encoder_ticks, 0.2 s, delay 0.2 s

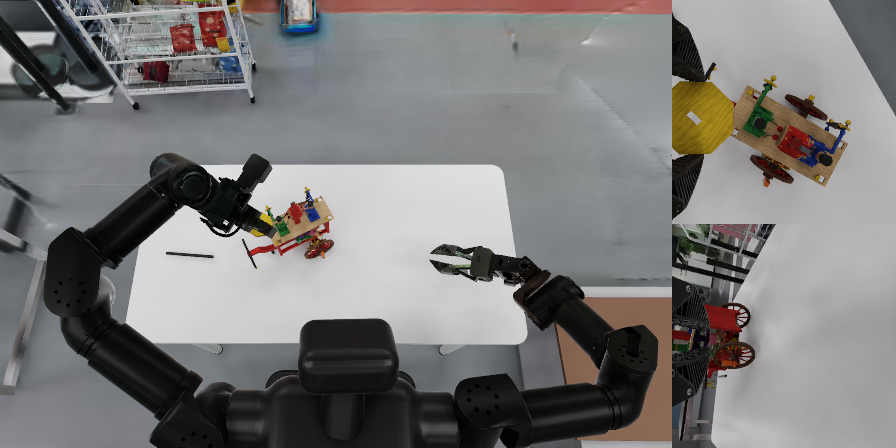R joints -65 -81 100 -94 132 26 -39, 412 -253 152, 29 82 -49, -96 25 -15, 17. L joints -124 52 -112 -98 140 72 34, 449 212 294, 20 -13 -97, -53 -85 1, 61. Camera 29 1 1346, 37 1 -93, 1 -100 -1
1306,1122,3186,977,3550,2338,1609,17,637,2636,769,938,3641,2867,2430,61

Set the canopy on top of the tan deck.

1306,1122,3186,977,3550,2338,1609,17,592,2495,694,1058,3848,2776,2553,20
